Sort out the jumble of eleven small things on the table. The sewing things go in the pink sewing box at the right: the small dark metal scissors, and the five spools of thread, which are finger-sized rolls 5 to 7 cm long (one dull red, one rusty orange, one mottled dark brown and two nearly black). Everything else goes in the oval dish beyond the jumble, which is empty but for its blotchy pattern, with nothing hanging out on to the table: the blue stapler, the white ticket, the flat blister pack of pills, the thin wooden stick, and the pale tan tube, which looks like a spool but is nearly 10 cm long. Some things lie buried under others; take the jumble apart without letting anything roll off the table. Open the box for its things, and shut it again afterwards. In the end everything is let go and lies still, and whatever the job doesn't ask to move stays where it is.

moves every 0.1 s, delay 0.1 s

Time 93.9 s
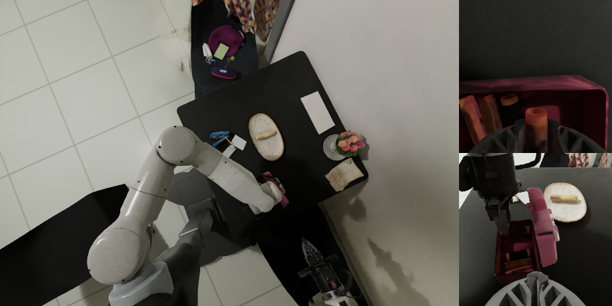C586 R570681184463550579591500542000e531661088 L535718223507600496453507588015e465629265

L501517501
L499516501
L499513501
L499511501
L499509501
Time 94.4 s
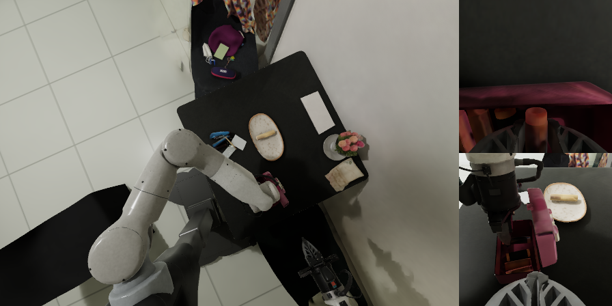C586 R570681184463550579591500542000e531661088 L535724223507600496453507588015e466632264

L500508501
L500508501
L499508501
L499509501
L499506501500500500514
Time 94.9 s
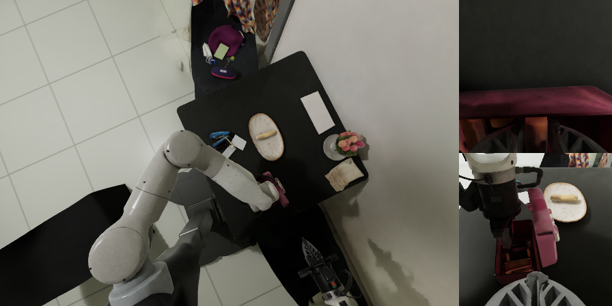C586 R570681184463550579591500542000e531661088 L535727223507600496453507588015e467633264

L499503502500500501508
L499502502
L500502501
hold
L499501501
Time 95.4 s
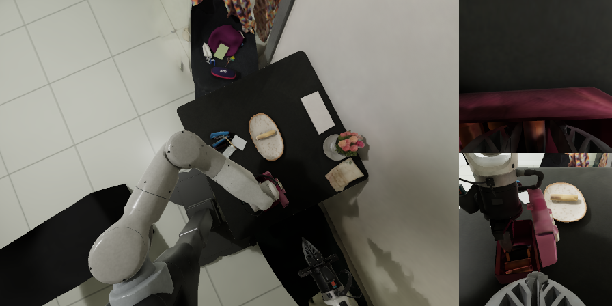C586 R570681184463550579591500542000e531661088 L535728223506600496453506588023e466633264

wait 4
L499492501
L498483501
L500466500
L499456500
L495460509501502499500
L489469516501503500500
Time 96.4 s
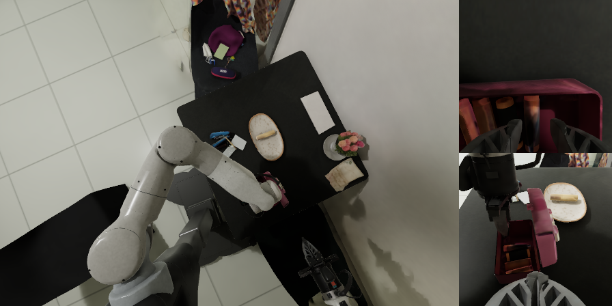C586 R570681184463550579591500542000e531661088 L533713226505600497453505588023e462628267

L485482521
L484492524501502500500
L482499525
L483500525500502500500
L483501525500502500500
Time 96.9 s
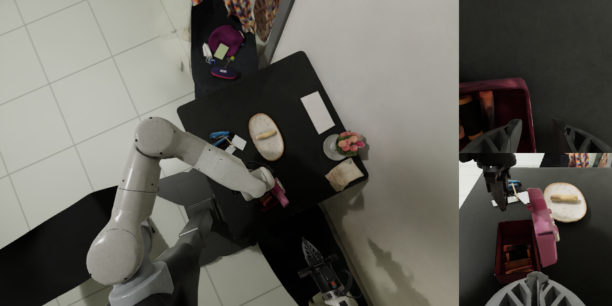C586 R570681184463550579591500542000e531661088 L523709239504600497456504590023e450624270

L483501526501502500500
L483502525
L483502525501502501500
L482503525
L483503527
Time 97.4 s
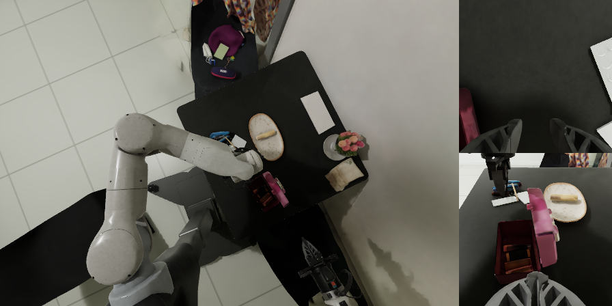C586 R570681184463550579591500542000e531661088 L514710253503600499459502591023e438623272

L482503527500501501500
L482502527
L483502527501501500500
L484502526501501500500
L490501515
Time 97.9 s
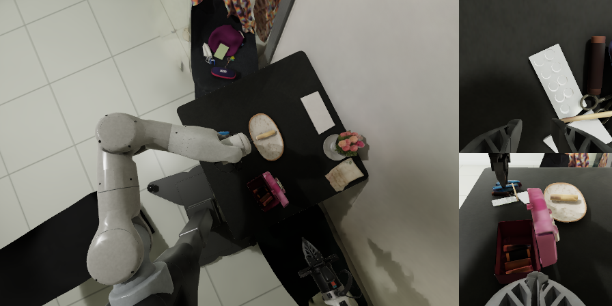C586 R570681184463550579591500542000e531661088 L505712267501600499461501592023e429622272

L492501513501501501500
L491501514
L491501515
L494500512
L498499507
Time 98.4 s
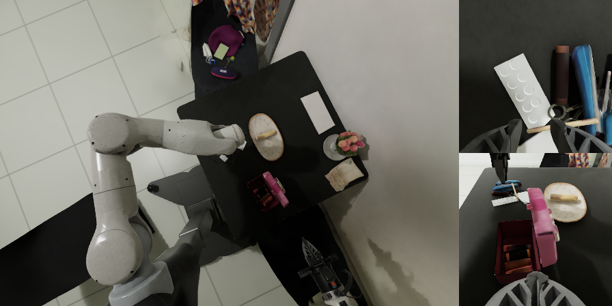C586 R570681184463550579591500542000e531661088 L500713273500600500462500593023e426620271

L499498506
L498499507
L497499508
L497499507
L498499506500501500500
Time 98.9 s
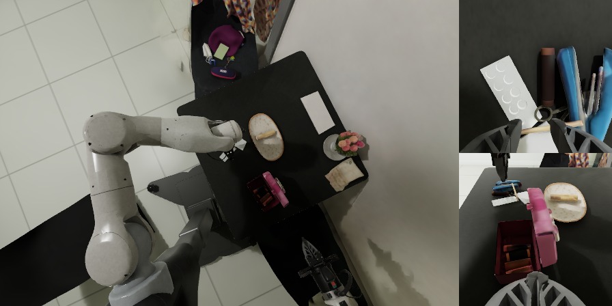C586 R570681184463550579591500542000e531661088 L498713276500600500462500593023e425617271

L498499507
L499498506
L500499503
L502499501
L502499501
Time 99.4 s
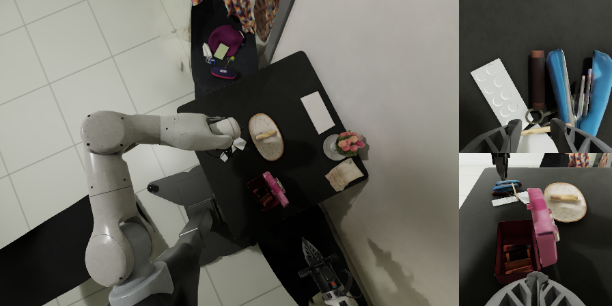C586 R570681184463550579591500542000e531661088 L497713278500600499463500593023e426615271

L502499501
L502499501
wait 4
L499509497506499502500
L497518495511498504500
L494526490508499505500
L495530494505499504500
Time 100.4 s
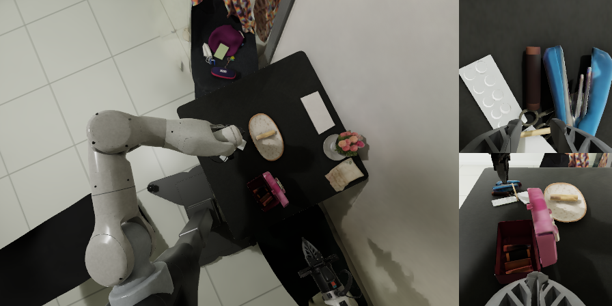C586 R570681184463550579591500542000e531661088 L497719278497599512461488591023e430615272

L495527498
L495523502
L496517502
L496513501
L498507501500500500477
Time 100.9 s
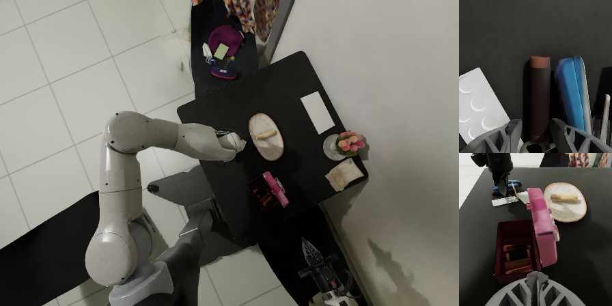C586 R570681184463550579591500542000e531661088 L497729278495599513460486591023e436617272

L498503500500500500477
L498502499500500500486
L498502499499500501486e503497500
L498502498499500501486e503497500
L498496499
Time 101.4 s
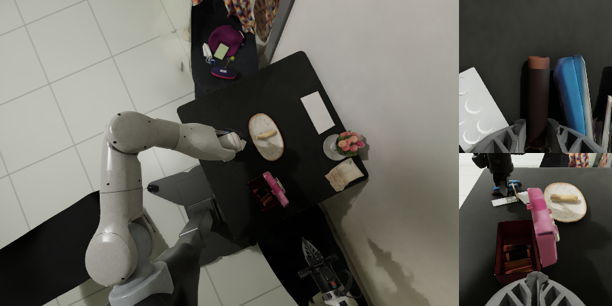C586 R570681184463550579591500542000e531661088 L497730278495599513461486591014e436617272

L498491498
L499484498498500499490
L500479497495501498490
L500472498493500497490
L501467498492500496490
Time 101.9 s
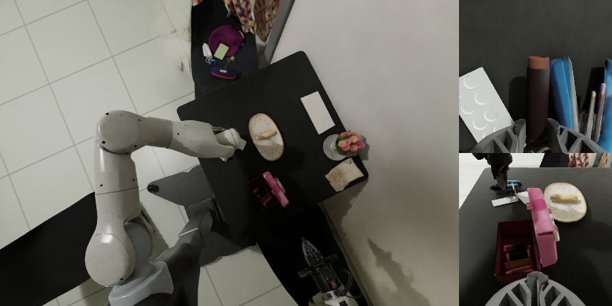C586 R570681184463550579591500542000e531661088 L496721278496600507460492591014e430615272

L502473498494500497490
L502480498496500498490
L500490498497500499490
L500497498
hold
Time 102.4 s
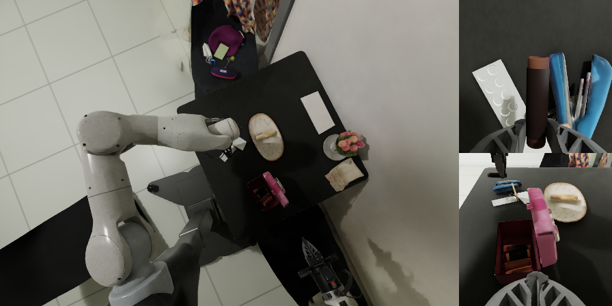C586 R570681184463550579591500542000e531661088 L496712277500600500460500592014e424614271

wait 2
L506499491500500499490
L514498482501500498490
L519497475502500497490
L520496473502500497490
L520496471501500497490
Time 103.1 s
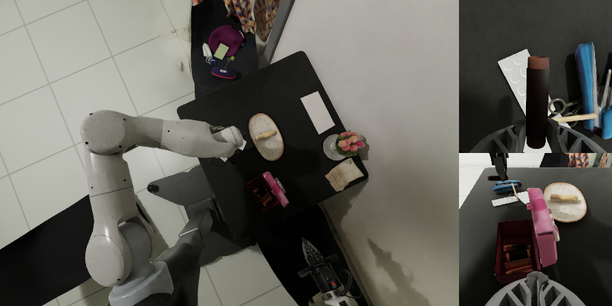C586 R570681184463550579591500542000e531661088 L503711269504600503458499591014e429613272

L521496472501500497490
L521497472502500497490
L520497472502499498490
L519497472501499498490
L520497473502500497490
